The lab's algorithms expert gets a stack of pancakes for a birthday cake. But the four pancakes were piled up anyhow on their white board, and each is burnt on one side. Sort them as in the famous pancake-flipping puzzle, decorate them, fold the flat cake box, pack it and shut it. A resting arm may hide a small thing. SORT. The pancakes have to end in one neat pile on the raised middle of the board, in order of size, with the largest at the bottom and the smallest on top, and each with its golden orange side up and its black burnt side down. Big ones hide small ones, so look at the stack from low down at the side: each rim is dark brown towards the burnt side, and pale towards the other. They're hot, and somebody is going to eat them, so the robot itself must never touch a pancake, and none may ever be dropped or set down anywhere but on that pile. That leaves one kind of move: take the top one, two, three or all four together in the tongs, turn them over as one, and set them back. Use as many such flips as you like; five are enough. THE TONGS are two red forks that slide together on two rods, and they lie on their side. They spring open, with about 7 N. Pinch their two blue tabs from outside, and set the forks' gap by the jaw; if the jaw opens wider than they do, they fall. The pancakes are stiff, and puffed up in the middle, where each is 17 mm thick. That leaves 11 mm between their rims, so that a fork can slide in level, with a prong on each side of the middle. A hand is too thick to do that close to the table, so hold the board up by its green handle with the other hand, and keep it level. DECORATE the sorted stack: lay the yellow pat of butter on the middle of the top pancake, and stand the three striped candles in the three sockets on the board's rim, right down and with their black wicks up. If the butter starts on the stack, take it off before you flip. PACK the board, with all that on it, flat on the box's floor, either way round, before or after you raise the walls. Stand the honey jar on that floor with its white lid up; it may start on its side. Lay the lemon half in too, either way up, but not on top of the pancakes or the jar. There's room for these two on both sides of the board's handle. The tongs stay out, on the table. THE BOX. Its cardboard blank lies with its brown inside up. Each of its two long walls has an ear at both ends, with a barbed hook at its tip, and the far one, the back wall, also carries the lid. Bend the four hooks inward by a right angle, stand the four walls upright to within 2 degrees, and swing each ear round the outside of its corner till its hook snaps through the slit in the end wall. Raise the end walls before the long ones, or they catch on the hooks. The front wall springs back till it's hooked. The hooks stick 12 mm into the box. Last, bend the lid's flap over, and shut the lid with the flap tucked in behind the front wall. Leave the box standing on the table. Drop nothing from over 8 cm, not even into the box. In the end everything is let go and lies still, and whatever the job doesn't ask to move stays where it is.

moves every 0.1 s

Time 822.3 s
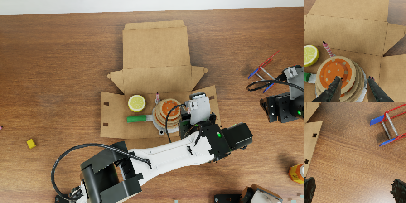C569 R580663311484580558597501525082 L516684311473552581596516522030

L454497495487508504500
L469493496491507502500
L470494495491507503500
L466499494489508504500
L457502494487509504500
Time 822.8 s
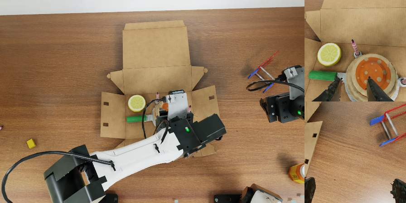C569 R580663311484580558597501525082 L500683310475563574596523514030

L469498496491507502500
L471499494491508502500
L467503494489509503500
L458504494487509504500
L472500495491508502500
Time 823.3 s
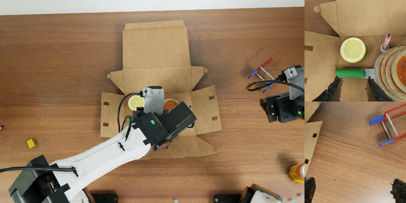C569 R580663311484580558597501525082 L485683310476572565596527506030

L473503493491509502500
L467506491489510503500
L458507491487509504500
L471503493490509503500
L471506492489510503500
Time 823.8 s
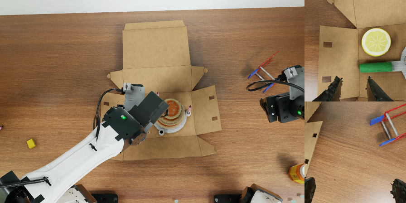C569 R580663311484580558597501525082 L471683310478579556595530496030

L467508491488511503500
L459508490487511504500
L474505491490510502500
L475506491490511502500
L470508491488511502500
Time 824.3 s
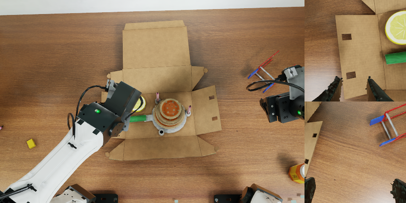C569 R580663311484580558597501525082 L457684309478586545594531486030

L460508490487511503500
L475506491491510502500
L477505494491512502500
L472504497489512501500
L463503499488511502500
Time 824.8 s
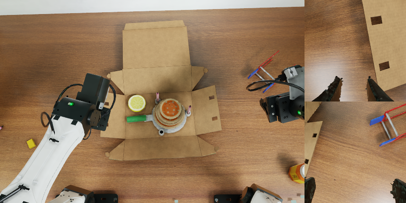C569 R580663311484580558597501525082 L441686308477592532592531477030

L464503500488513502500
L465502501489514502500
L465503500489514502500
L477502501492512501500
L476502501492512502500
